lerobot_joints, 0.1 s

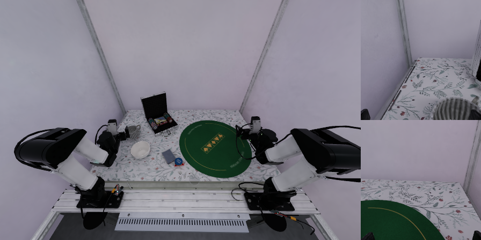R joints -3 88 13 71 -8 -1, 374 -397 150, 100 8 -6, 8 -100 2, 95. L joints -6 91 11 77 -19 5, 362 423 140, 97 24 -3, 24 -97 -9, 95. Camera -162 2 651, 77 2 -64, 1 -100 -1
{"right_j1.pos": -2.6, "right_j2.pos": 87.9, "right_j3.pos": 13.4, "right_j4.pos": 71.0, "right_j5.pos": -7.6, "right_j6.pos": -1.0, "right_grip.pos": 100, "left_j1.pos": -5.7, "left_j2.pos": 90.8, "left_j3.pos": 11.1, "left_j4.pos": 77.5, "left_j5.pos": -19.4, "left_j6.pos": 4.7, "left_grip.pos": 100}

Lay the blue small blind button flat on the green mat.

{"right_j1.pos": -0.2, "right_j2.pos": 83.7, "right_j3.pos": 13.2, "right_j4.pos": 64.5, "right_j5.pos": -6.3, "right_j6.pos": -2.4, "right_grip.pos": 72, "left_j1.pos": -5.7, "left_j2.pos": 90.8, "left_j3.pos": 11.1, "left_j4.pos": 77.5, "left_j5.pos": -19.4, "left_j6.pos": 4.7, "left_grip.pos": 100}
